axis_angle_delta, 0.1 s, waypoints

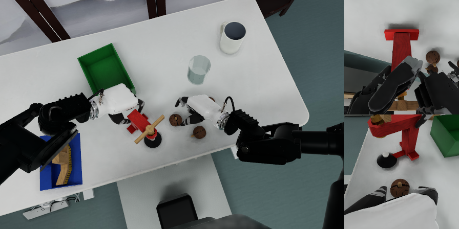R 387 -94 56, -2 75 -66, 100 2 -1, 58, tips -18 128 189, -12 192 187, -25 143 149, -46 147 143, -68 151 138. L 407 50 107, -45 -23 -86, 50 -87 -3, 36, tips 44 114 189, 44 187 193, 49 130 148, 69 135 140, 89 138 129. Camera 191 -17 810, 26 -7 -96, -26 -96 0

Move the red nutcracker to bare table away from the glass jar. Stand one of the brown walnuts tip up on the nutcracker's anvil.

right position: 0.0 0.0 -0.1; rotation: -0.61 -0.79 0.05 0.4; gripper: 6.3; thumb: 0.0 0.1 0.0; index: 0.0 -0.1 0.0
left position: -1.1 2.0 3.0; rotation: -0.03 -0.07 1.00 11.9; gripper: 1.7; index: 0.0 0.0 0.0
